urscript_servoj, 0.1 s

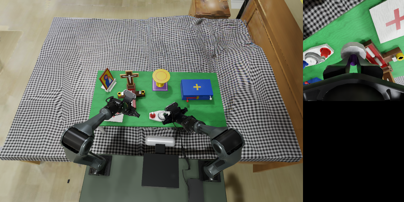R joints 35 96 -36 -3 -8 4, 318 -77 361, 57 38 -73, -56 83 -1, 56. L joints -24 90 -50 -3 36 6, 301 151 400, 33 -18 -93, 48 88 0, 13. Camera -138 21 1347, 47 1 -88, 5 -100 2
servoj([0.6036, 1.6772, -0.6207, -0.0542, -0.1369, 0.0730]) # right
rq_move(89) # right
servoj([-0.4233, 1.5673, -0.8810, -0.0454, 0.6220, 0.1097]) # left
rq_move(218) # left

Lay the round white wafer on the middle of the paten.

servoj([0.6298, 1.7269, -0.6410, -0.0437, -0.2147, 0.0670]) # right
rq_move(237) # left
